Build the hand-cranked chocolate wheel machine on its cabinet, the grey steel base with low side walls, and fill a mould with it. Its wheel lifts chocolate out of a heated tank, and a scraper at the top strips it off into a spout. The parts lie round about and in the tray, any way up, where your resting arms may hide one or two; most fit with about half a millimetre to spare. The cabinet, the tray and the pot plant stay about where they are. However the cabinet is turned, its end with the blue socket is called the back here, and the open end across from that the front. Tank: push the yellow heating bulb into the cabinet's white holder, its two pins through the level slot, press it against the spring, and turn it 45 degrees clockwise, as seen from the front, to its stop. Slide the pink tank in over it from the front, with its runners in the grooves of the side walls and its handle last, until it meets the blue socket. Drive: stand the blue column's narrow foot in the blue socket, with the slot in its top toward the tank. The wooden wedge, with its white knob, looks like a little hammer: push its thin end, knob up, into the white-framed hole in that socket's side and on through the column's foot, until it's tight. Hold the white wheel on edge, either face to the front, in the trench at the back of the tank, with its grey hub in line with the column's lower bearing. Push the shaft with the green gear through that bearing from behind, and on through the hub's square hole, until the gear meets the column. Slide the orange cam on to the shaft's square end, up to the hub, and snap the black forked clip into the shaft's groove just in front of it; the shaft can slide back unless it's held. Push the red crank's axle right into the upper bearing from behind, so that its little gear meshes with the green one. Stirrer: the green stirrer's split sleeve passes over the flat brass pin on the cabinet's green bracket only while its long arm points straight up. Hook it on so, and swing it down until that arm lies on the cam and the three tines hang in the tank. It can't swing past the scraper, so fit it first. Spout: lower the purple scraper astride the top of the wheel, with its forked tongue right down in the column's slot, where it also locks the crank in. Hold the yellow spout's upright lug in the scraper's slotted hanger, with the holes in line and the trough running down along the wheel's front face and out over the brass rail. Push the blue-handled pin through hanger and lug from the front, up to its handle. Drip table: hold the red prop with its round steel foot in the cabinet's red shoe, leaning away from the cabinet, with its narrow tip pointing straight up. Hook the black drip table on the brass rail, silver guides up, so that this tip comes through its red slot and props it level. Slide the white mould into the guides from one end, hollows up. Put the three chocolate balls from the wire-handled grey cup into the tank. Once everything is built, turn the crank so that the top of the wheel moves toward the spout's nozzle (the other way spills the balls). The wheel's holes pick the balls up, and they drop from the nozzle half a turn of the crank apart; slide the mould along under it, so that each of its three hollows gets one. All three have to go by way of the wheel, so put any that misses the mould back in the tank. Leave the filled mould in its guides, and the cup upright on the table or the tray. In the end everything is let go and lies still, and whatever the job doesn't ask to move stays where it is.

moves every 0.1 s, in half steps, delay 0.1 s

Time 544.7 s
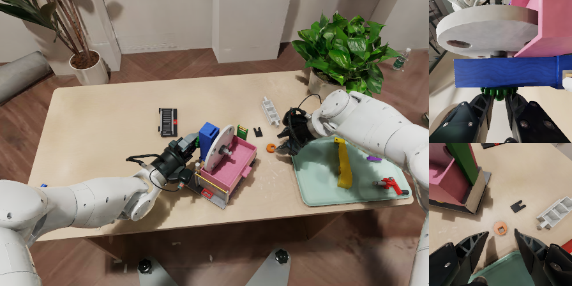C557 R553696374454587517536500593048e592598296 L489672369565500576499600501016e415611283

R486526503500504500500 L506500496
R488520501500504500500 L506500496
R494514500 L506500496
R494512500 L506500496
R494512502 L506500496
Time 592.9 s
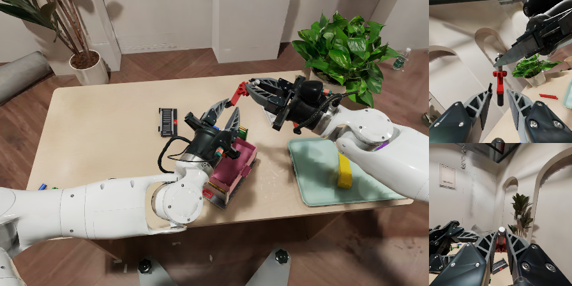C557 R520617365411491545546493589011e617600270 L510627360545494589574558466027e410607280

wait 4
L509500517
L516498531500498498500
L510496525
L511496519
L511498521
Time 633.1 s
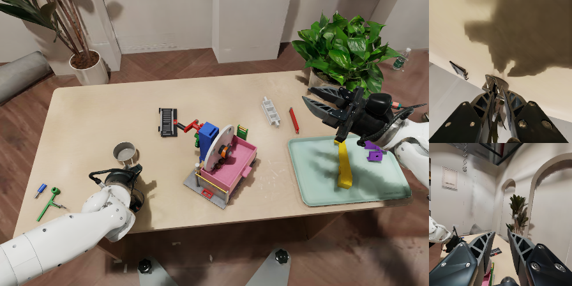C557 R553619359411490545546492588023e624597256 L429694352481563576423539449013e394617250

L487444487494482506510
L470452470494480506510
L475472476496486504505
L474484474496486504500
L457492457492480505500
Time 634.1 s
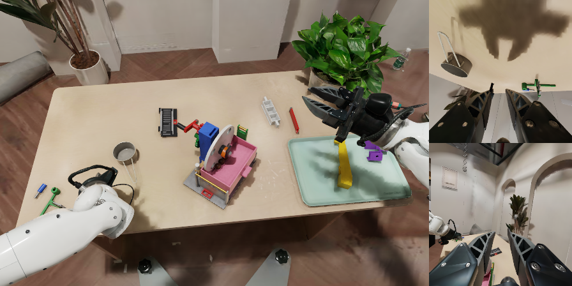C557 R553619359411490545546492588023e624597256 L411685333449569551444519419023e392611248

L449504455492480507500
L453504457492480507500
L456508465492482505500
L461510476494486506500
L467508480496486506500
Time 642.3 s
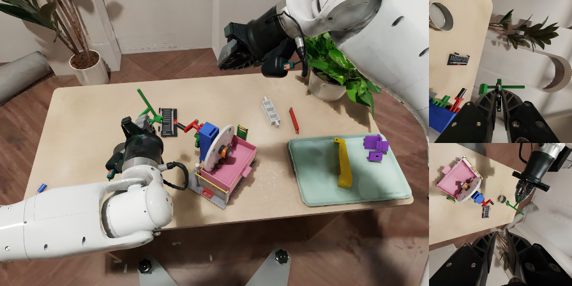C557 R504601364440577521421446470016e593583295 L463631355489521597470406517005e397595267

R476506497515488487500 L531478514505514518495
R478514503523486479500 L549472519506520524495
R476510497515490487500 L533474514507514516495
R486518495515490489500 L535480512505514518495e531444524
R496526500521488483500 L549478515507518522495e544432531
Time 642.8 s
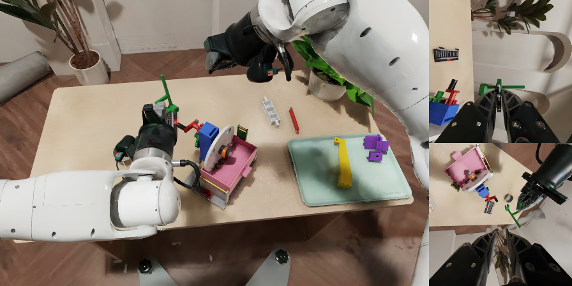C557 R499603364448581528419463455016e588582298 L473625358500516599489402516005e403582275

R492522494513490487500 L537480512507512516495
R500514498511492489500e509468491 L530496508505510514495
R502512502515492489500e509472491 L534500506507512516495e541460523
R506512500513494489500 L532500506505510514495e545454523
R502510498508494493500 L524500505505508512495
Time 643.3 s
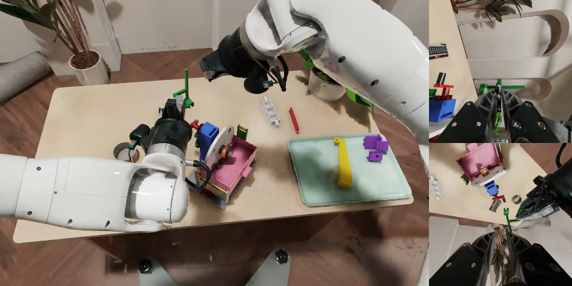C557 R498609364455582535420479444016e589579296 L483623361510511599506401511005e413570281

R500508498504496494500 L514500503504506506495
L510504501502504504495e529474510
L510506501504504506495e537468512
Re502476492 L512508501503506508495
Re503472490 L510510501502504506495
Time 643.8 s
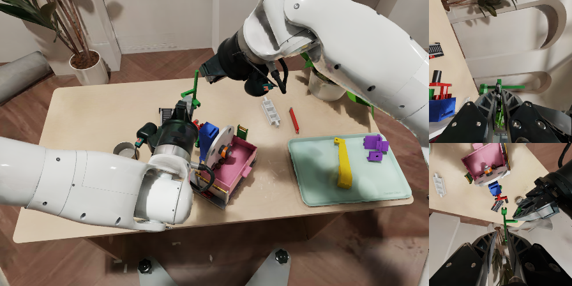C557 R498610364456582536420483442016e590578296 L487624361514510599513401508006e421564284

R504494502 L510508501504504504495
L510508499504504504495e541474511
L504506500e538472506
Re502484494 L502496502
Re502484494
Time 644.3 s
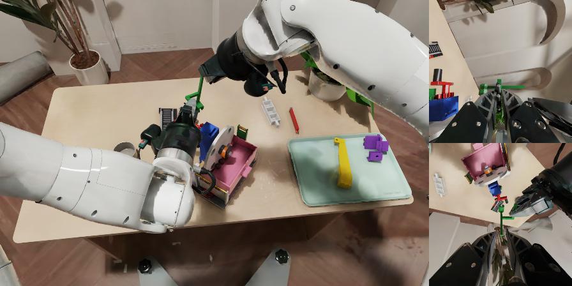C557 R498610364456582536420484442016e590575295 L489626361516508598517402506006e427561286

R502498502
hold
hold
hold
hold
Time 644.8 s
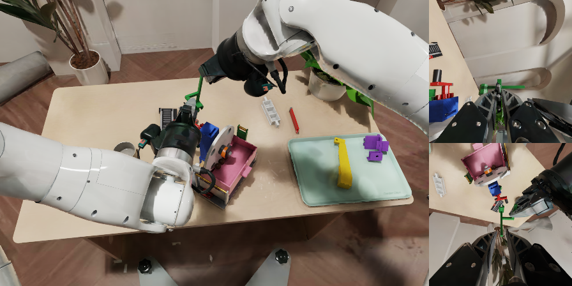C557 R498610364457582537420484442016e590573295 L489626361517508598517402505006e427561286

hold
hold
R492516507
R483530513
R484528505
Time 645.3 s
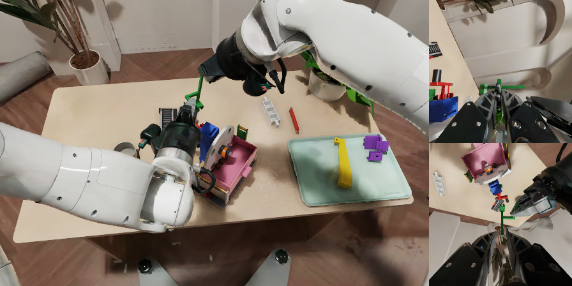C557 R497611365457582537420484442016e589573295 L489626361517508598517402505006e427560286

R486522505e488490503
R487522509e488484501
R491520509500502498500
R492516505
R494512504
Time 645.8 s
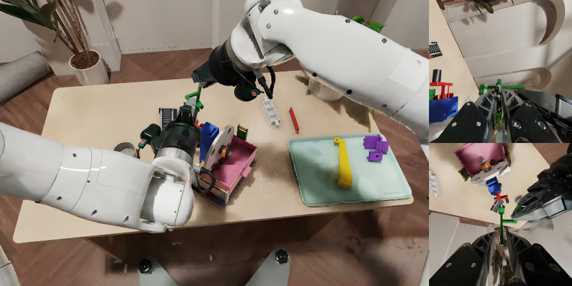C557 R494616367457582537420484442016e586573296 L489626361517508598517402505006e427560286

R496514504
R494514504e490482499
R492516503e488478499
R496510508
R496506504500500498484
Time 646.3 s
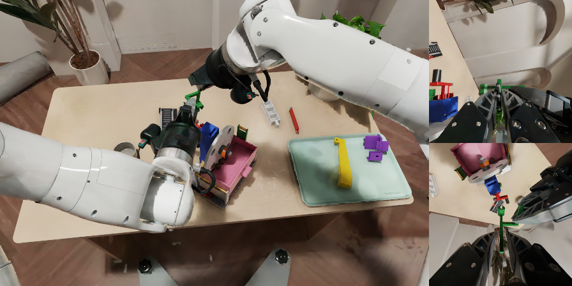C557 R493620368457582537420484443016e585571297 L489626361517508598517402505006e427560286

R498504500500500500484
R500502500500500500495
R500502500498500500495
R500504500498500500495
hold
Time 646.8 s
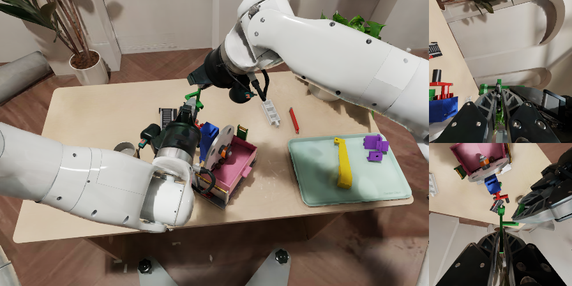C557 R492620369457582537420484443005e584571297 L489626361517508598517402505006e427560286

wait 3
L500500498500500500514
L502500498500500500514
L500500500500500500510
hold
hold
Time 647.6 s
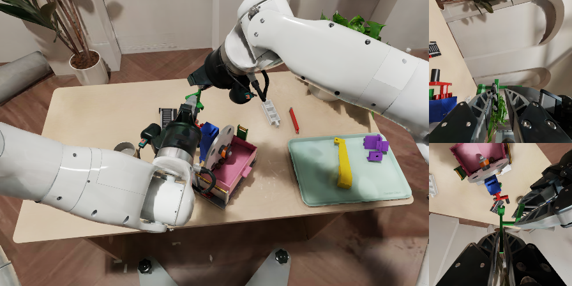C557 R492621369457583536420483443005e584571297 L489625361517508598517402505018e426560285

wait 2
L489502489496498496500
L479500479495496492500
L465500478493492488500
Re498478494 L457500483491488481500e483482479
R516506501502496498495e507482490 L451500485489486479500e482478475
R534514504504490494495 L449498483491488479500
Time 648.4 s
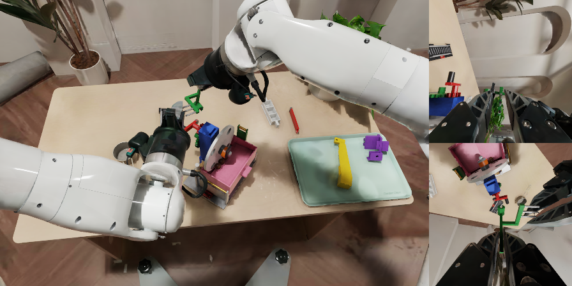C557 R492621369457583536420484442005e584570297 L481626357511513599504401512018e421559281

R548530505502486494495 L439502480488484475500
R554538505500484494495 L431504478486482473500
R560542504500484494495e529502486 L439510480488484473500
R562542506500482494495e527494484 L445522483488484475500
R554532505502486494495 L459520485491488481500
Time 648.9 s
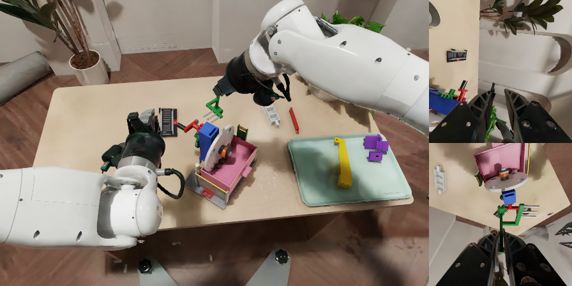C557 R505628370457584533429491430005e590572294 L466628352501523597480405522018e409560271

R552532507502488494495 L469532488491488479500
R554542503502482494495e513488489 L471548490488486475500
R546538503500488496495e505482490 L476540493489488483500
R538536504500490494495 L484544497491488481500
R526538502502486494495 L488554499490486475500
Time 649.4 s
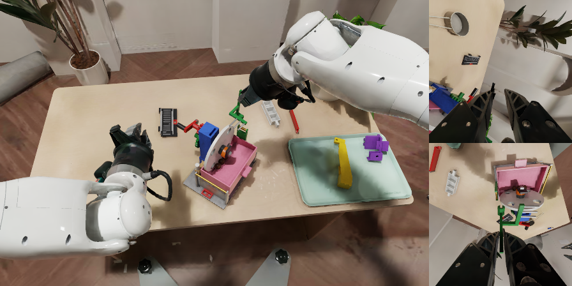C557 R517637372457585530439497421005e594571292 L458638349495532594460413528018e403565268

R520536497500490496495 L488544499491488483500
R508528495498494498495 L494532502495490486500
R504524496498494498495e490490503 L496534502493490486500
R500524496498494498495e488488503 L494532500493492488500
R502518496 L498524502497494488500
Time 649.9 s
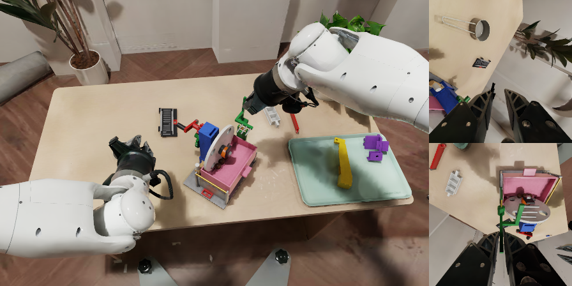C557 R520644372458586528445500417005e593571292 L456649348492541591444422530018e403571271

R502510496 L498516502497494492500
R502508496 L496512502496496496500
R500506494 L498512502498496494500
R502506494 L498514502498496494500
R502506496 L498514502498496494500
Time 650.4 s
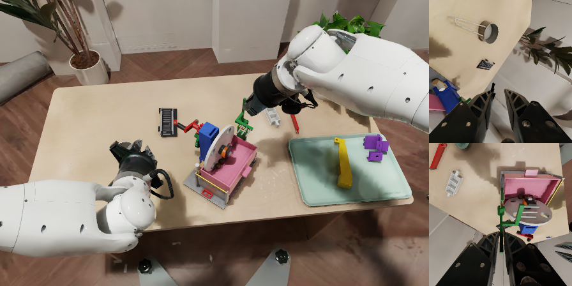C557 R520645373458586528445501416005e592570292 L456653348491544589438427530018e403574271

R500506494e492486500 L498514502498496494500
R500502496e492486500 L498512502498496496500
L500504502
hold
Le494506496
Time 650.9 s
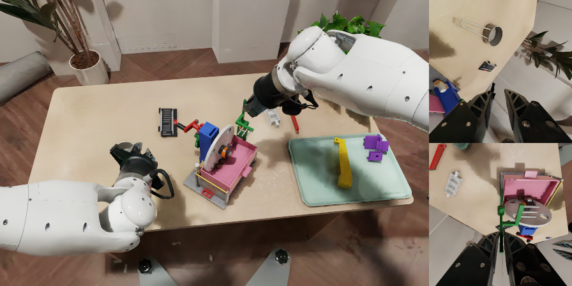C557 R520645372458587527446500416005e591569292 L455656348490546588435430529018e403575272

Le494506496
hold
hold
hold
hold
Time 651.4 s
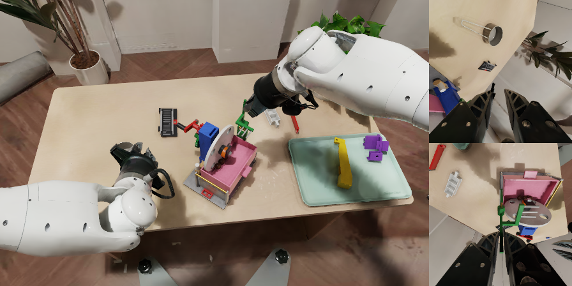C557 R520645372458587527446500416005e591569292 L456656348490546588435430529018e402576272

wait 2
R498504500
R498510500
R498512500
R500512500
R500508500
R502508500
R502506500
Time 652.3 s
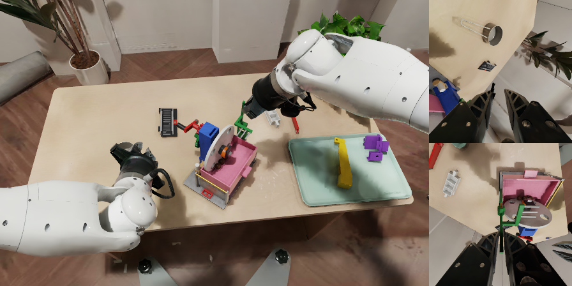C557 R519647372458586527446500416005e591569293 L456656348490546588435430529018e402576272

R502506500
R502504500
R502504500
R502504500
R502504500
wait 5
R502500500
hold
R502502500
R502504500
R502506500
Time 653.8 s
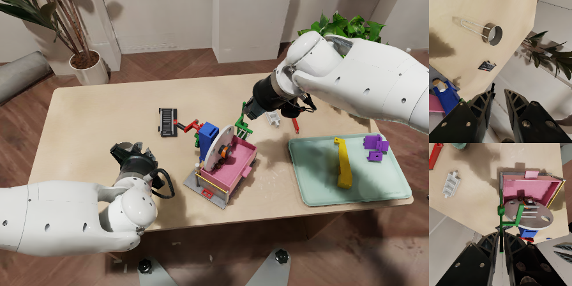C557 R520648372458586527446500416005e591570293 L456656348490546588435430529018e402576272

R502508500
R500508500
R502510500
R500514500
R502512500
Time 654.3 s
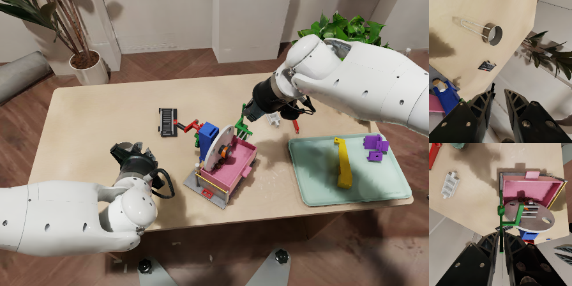C557 R520650372458586527446500416005e591570293 L456656348490546588435430529018e402576272

R502508500
R500506500
R500506500
R500504500
R500504502
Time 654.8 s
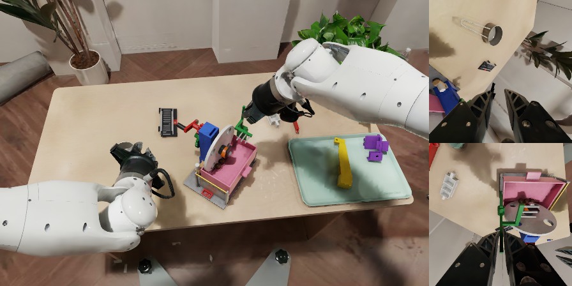C557 R520652372458586527446500416005e591571293 L456656348490546588435430529018e402576272

R500506500
R502506500
R500500500
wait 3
R496502494510500495495
R495502488523502487495
R493504484525500486495
R493504484523500485495
R493506484523500485495
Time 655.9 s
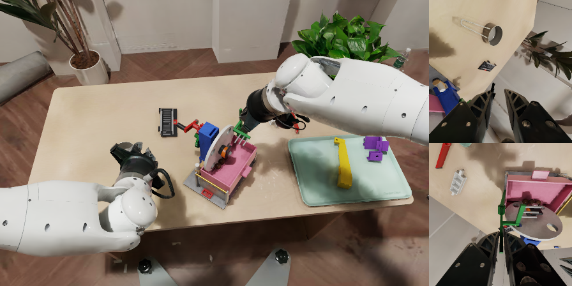C557 R518652370465584541446517418005e593570292 L456656348490546588435430529018e402576272

R493506484523500483495
R495508484521500483495
R495508484521498483495
R495510486521498483495
R493510486523500485495
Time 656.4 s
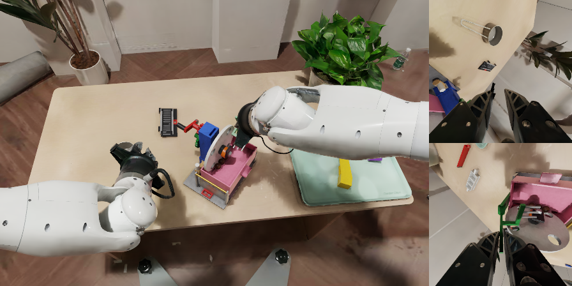C557 R516653366477578558450542424005e593570292 L456656348490546588435430529018e402576272

R493512486523500485495
R493512488523500483495
R493514488523500483495
R495514488523500483495
R495514490521500485495
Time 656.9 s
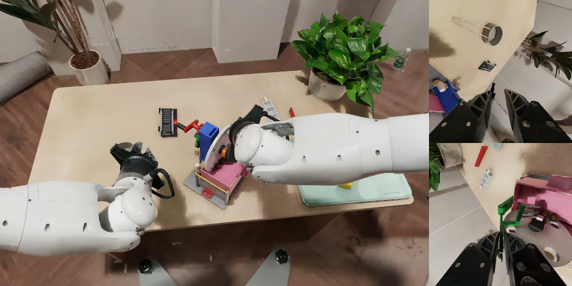C557 R514655363487566574458564436005e588572295 L456656348490546588435430529018e402576272

R495516490521500485495
R497514492513500491516
R498512494502500496516
R496512494500500500512
R494514494
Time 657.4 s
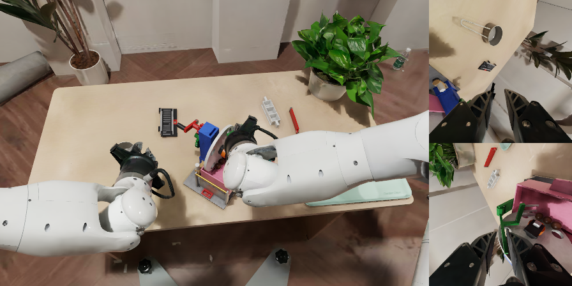C557 R513658361492557582463574444019e583576299 L456656348490546588435430529018e402576272

R496512496
R496510496
R496510496
R496512496
R498514496e502516502
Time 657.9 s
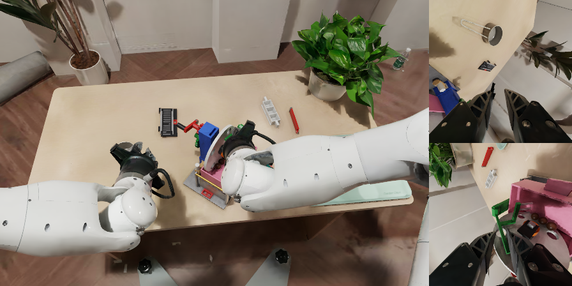C557 R512661360492557582463574444020e582578300 L456656348490546588435430529018e402576272

R498514498e502518502
R498512498
R498504500
hold
hold
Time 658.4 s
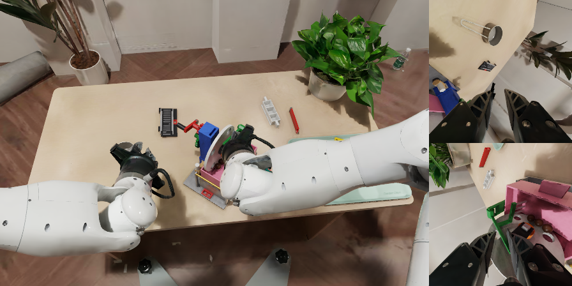C557 R512663359492557581464574444020e583581300 L456656348490546588435430529018e402576272

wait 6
R501488484500504504500
R504476466500508508500
R512478461499510516500
R524482467499514520500
R548496477497520524521
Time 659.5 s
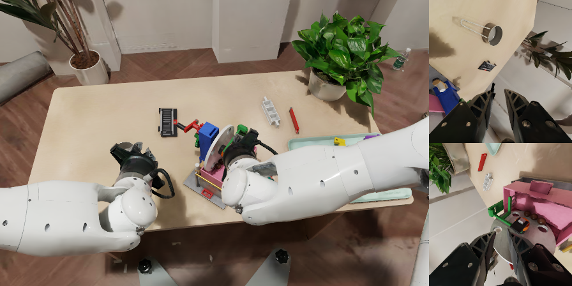C557 R513659354493556582453571447020e587581298 L456656348490546588435430529018e402576272

R561506482498522528521
R573512487498524528512
R575518487496524528500
R575518491496524530500
R575520491496524530500e568532440
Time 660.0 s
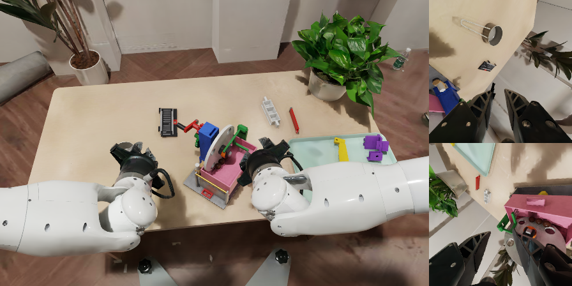C557 R528660351494555583427554459041e601586289 L456656348490546588435430529018e402576272

R577520493496526528500e562532438
R575522493494526530500
R572520495496524530500
R574518495498526528500
R575520493496526528500
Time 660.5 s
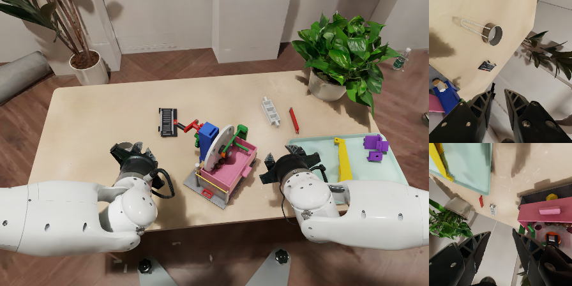C557 R546663350497556583408530476041e615591274 L456656348490546588435430529018e402576272

R572520495496524530500
R576520497496526530500
R578522495496526528500
R576520497498526528500
R576520497498526528500
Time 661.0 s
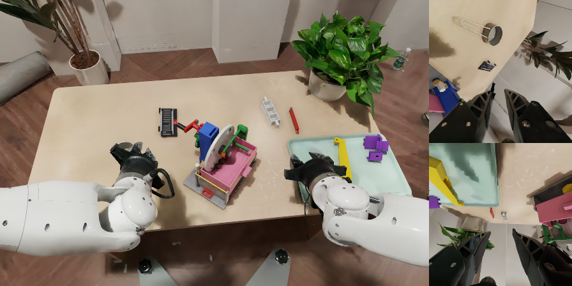C557 R563667350499557582400503497041e623594259 L456656348490546588435430529018e402576272

R574520497496524528500
R574518497496526530500
R574516499498526530500
R574518499498524528500
R576518497498526528500
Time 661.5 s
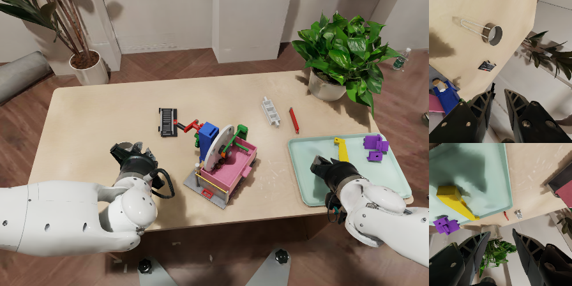C557 R581672350501559581405475519041e626594247 L456656348490546588435430529018e402576272

R574516499498526528500
R572518498498524528500
R572516498500524528500
R574518499498526528500
R574520499498526528500
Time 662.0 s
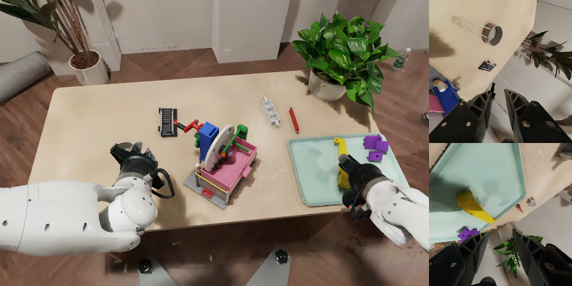C557 R599676350503560580422451540041e627594240 L456656348490546588435430529018e402576272

R572518500498524528500
R570518498498524528500
R572516500498524528500
R570518500498524528500
R572516504500524528500e499494510
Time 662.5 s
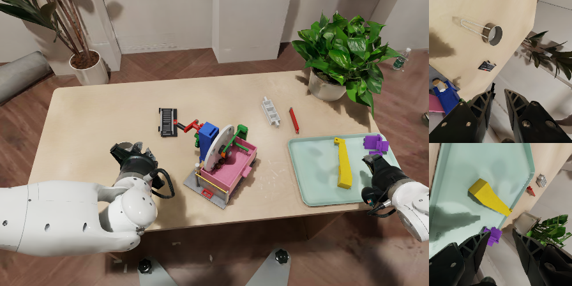C557 R616681350503563578450434555041e627594238 L456656348490546588435430529018e402576272

R564518504498522526500e499494516
R540522497495514514500
R528522496497510512500
R526516504499510516500
R532516504499510514500
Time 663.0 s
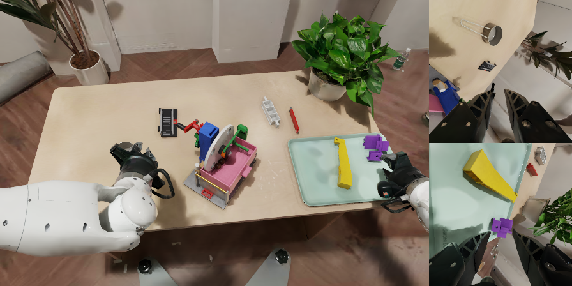C557 R629684352504564577473426562041e627594240 L456656348490546588435430529018e402576272

R524512503499508510500
R514510501498506506500
R506510504500504506500
R502512506500504506500
R502514506498504506500
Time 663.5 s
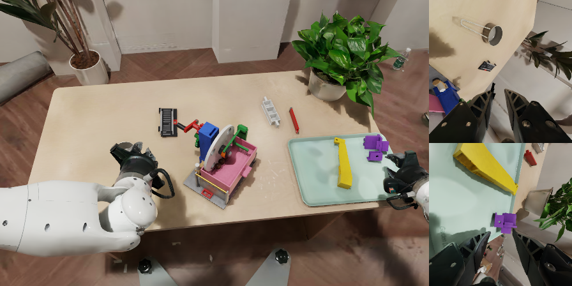C557 R634686353504564577483425563041e627595243 L456656348490546588435430529018e402576272

R501514508498504508500
R501514508500504506500
R502510506500504504500
R500508500
R500504498
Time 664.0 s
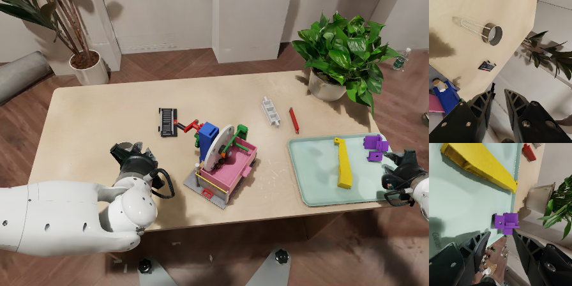C557 R634689356504564576489424564041e626596247 L456656348490546588435430529018e402576272

R498504498
R498504498
R498502498
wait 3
R499514514
R500526526502498502500
